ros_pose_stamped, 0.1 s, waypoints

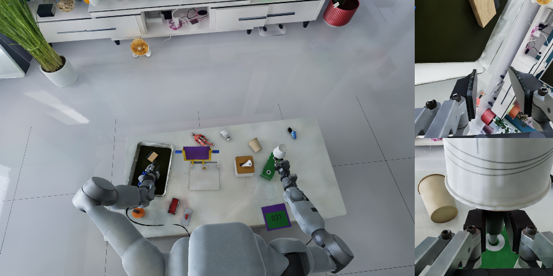R 546 -439 111, 93 0 -38, 0 -100 0, 20. L 539 321 113, 81 -15 -57, 58 41 71, 32. Camera 69 29 1474, 42 -2 -91, -7 -100 -1
right_pose: {position: {x: 0.5461, y: -0.4394, z: 0.1105}, orientation: {x: -0.830, y: -0.001, z: -0.557, w: 0.002}}
right_gripper: {position: 0.0204}
left_pose: {position: {x: 0.5386, y: 0.3212, z: 0.1133}, orientation: {x: 0.508, y: 0.727, z: 0.193, w: 0.420}}
left_gripper: {position: 0.0323}

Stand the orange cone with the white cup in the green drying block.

right_pose: {position: {x: 0.5481, y: -0.4395, z: 0.0985}, orientation: {x: -0.828, y: -0.004, z: -0.561, w: -0.002}}
right_gripper: {position: 0.0000}
left_pose: {position: {x: 0.5389, y: 0.3209, z: 0.1132}, orientation: {x: 0.509, y: 0.728, z: 0.195, w: 0.415}}
left_gripper: {position: 0.0316}
